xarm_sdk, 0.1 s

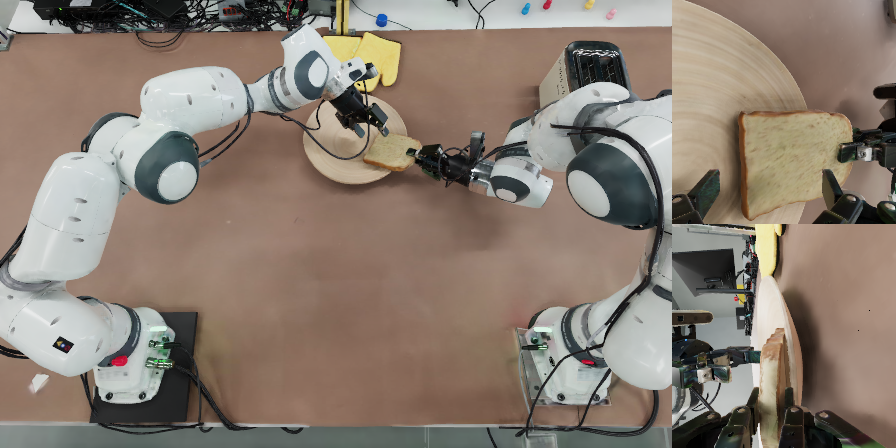R 473 -179 72, 46 84 -28, -14 -25 -96, 21. L 533 -79 82, -30 -57 -76, -36 -67 65, 85. Camera -83 13 1041, 35 2 -94, 0 -100 -2
right.set_servo_cartesian([472.8, -178.7, 71.9, -106.4, 0.1, -28.8])
right.set_gripper_position(207)
left.set_servo_cartesian([532.8, -78.7, 82.1, 139.7, -0.2, -28.3])
left.set_gripper_position(850)

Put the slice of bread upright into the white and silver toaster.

right.set_servo_cartesian([471.2, -179.0, 86.8, -106.5, 0.2, -28.6])
right.set_gripper_position(199)
left.set_servo_cartesian([531.6, -34.7, 121.3, 139.8, 0.2, -29.0])
left.set_gripper_position(847)
